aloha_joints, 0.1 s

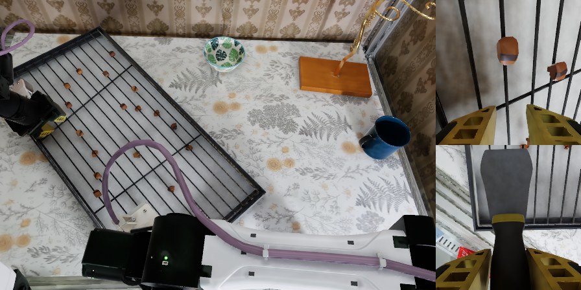R joints 80 101 86 -68 8 40, 75 39 145, 16 10 -98, 65 -76 3, 31. L joints 7 112 77 -40 17 -31, 414 331 49, 29 -24 -93, 59 -72 37, 25. Camera -11 -5 727, 47 -8 -88, -3 -100 7
[0.124, 1.955, 1.336, -0.690, 0.292, -0.548, 0.27, 1.396, 1.757, 1.504, -1.187, 0.147, 0.703, 0.33]

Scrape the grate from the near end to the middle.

[0.120, 1.967, 1.318, -0.742, 0.296, -0.545, 0.28, 1.320, 1.900, 1.660, -1.161, 0.102, 0.590, 0.00]
